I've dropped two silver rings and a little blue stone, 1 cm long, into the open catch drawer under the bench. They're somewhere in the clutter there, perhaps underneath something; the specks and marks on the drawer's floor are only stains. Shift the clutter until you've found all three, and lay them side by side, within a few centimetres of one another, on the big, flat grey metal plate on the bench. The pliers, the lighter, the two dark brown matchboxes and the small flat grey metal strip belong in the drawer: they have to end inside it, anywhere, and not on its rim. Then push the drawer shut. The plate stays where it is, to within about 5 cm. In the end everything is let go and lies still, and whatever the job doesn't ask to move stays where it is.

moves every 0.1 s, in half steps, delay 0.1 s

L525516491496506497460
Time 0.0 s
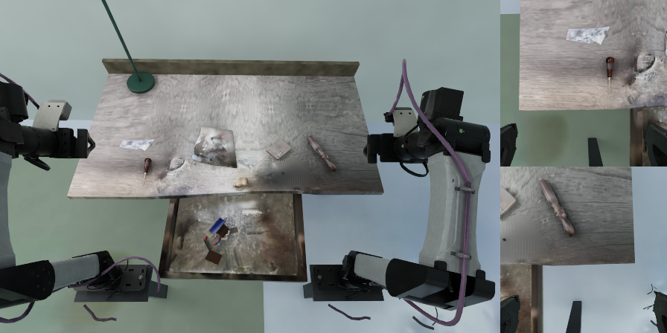C562 R587650342502590544600498499090 L392647342499588547600500502090

L548532484492510498460
L549532481492510498476
L555528475494510497495
L557528474495510496500
L570536470493514495500
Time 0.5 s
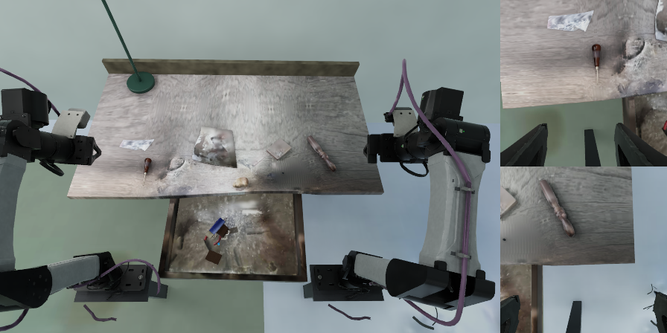C562 R587650342502590544600498499090 L400654340504591541600499494046

L549526476495510496500
L548526479496510497500
L554528478495512498500
L569538472492516498500
L550526478494510497500
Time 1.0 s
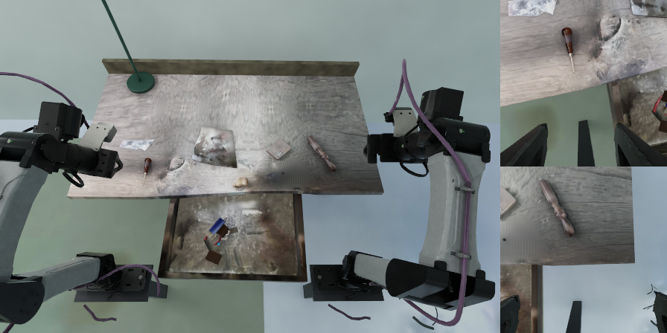C562 R587650342502590544600498499090 L411661335509593535599497483046

L547528477495510498500
L554528478495512498500
L568538470491518500500
L550528478493510499500
L546530480494510501500
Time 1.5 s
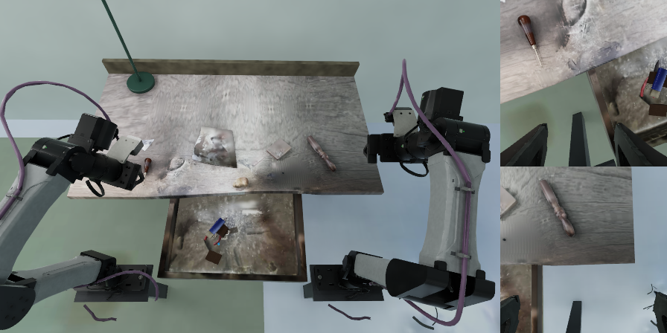C562 R587650342502590544600498499090 L425669330514595526595495468046

L550538480492512502500
L566548474488516504500
L549538481490510503500
L548536484493508504500
L551538482494510506500
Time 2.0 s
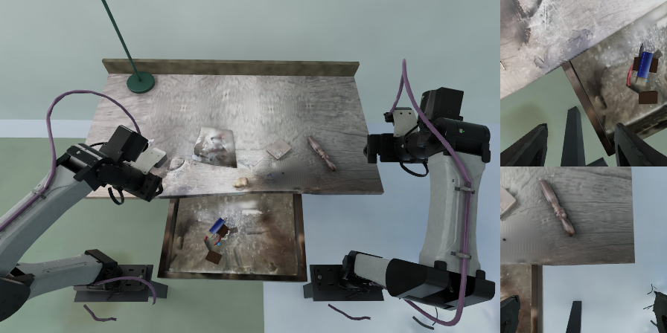C562 R587650342502590544600498499090 L437677325516597519590494458046

L564548475490516507500
L544538481492510506500
L543538484492506506500
L549538481495508507500
L563548473491512509500
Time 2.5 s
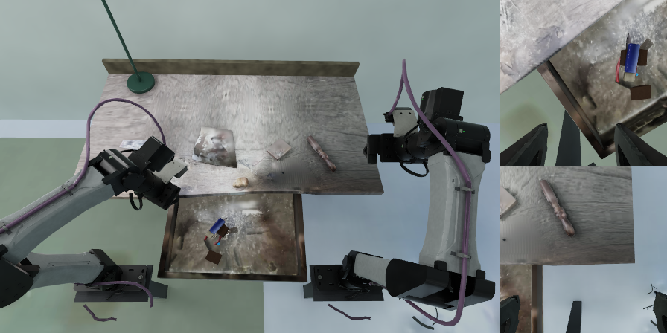C562 R587650342502590544600498499090 L448684321514598513585495448046

L543540479493508508500
L541542483496504509500
L544544481496504509500
L555556475495506512500
L540546481494502510500
